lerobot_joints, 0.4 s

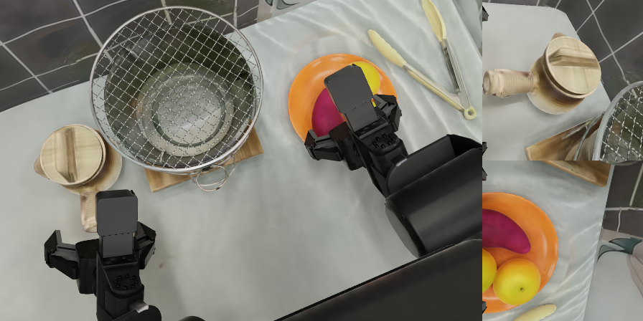R joints 22 -2 18 -149 15 89 -4, 303 -179 105, 57 -7 -82, 13 -98 18, 107. L joints 35 7 -25 -152 -59 79 -22, 261 240 126, 61 21 -76, -19 -90 -40, 107. Camera 165 44 841, 17 -6 -98, -34 -94 0
{"right_j1.pos": 22.0, "right_j2.pos": -2.4, "right_j3.pos": 18.4, "right_j4.pos": -149.2, "right_j5.pos": 14.6, "right_j6.pos": 89.3, "right_j7.pos": -4.2, "right_grip.pos": 100, "left_j1.pos": 34.9, "left_j2.pos": 6.6, "left_j3.pos": -25.1, "left_j4.pos": -152.2, "left_j5.pos": -59.3, "left_j6.pos": 79.4, "left_j7.pos": -22.3, "left_grip.pos": 100}

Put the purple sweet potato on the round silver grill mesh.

{"right_j1.pos": 15.7, "right_j2.pos": 0.0, "right_j3.pos": 12.3, "right_j4.pos": -140.5, "right_j5.pos": -8.9, "right_j6.pos": 89.4, "right_j7.pos": -25.2, "right_grip.pos": 72, "left_j1.pos": 33.0, "left_j2.pos": 4.8, "left_j3.pos": -19.8, "left_j4.pos": -146.9, "left_j5.pos": -54.0, "left_j6.pos": 74.8, "left_j7.pos": -21.6, "left_grip.pos": 66}
